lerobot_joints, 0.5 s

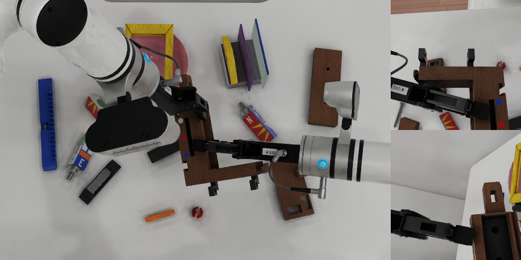R joints 39 89 -157 -50 3 -56 121, 351 -15 193, 16 94 -31, 23 -34 -91, 52. L joints -76 -85 136 58 -103 -72 131, 385 25 233, -2 -37 -93, -11 93 -36, 49. Camera 165 5 950, 27 0 -96, 0 -100 0
{"right_j1.pos": 39.0, "right_j2.pos": 88.8, "right_j3.pos": -156.7, "right_j4.pos": -49.8, "right_j5.pos": 2.6, "right_j6.pos": -55.9, "right_j7.pos": 120.6, "right_grip.pos": 84, "left_j1.pos": -76.5, "left_j2.pos": -84.6, "left_j3.pos": 135.8, "left_j4.pos": 58.3, "left_j5.pos": -103.3, "left_j6.pos": -71.8, "left_j7.pos": 131.4, "left_grip.pos": 79}

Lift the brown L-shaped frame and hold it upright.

{"right_j1.pos": 40.6, "right_j2.pos": 90.9, "right_j3.pos": -159.3, "right_j4.pos": -37.7, "right_j5.pos": 8.6, "right_j6.pos": -69.3, "right_j7.pos": 142.3, "right_grip.pos": 17, "left_j1.pos": -63.6, "left_j2.pos": -76.9, "left_j3.pos": 129.7, "left_j4.pos": 68.9, "left_j5.pos": -103.6, "left_j6.pos": -69.4, "left_j7.pos": 163.6, "left_grip.pos": 61}
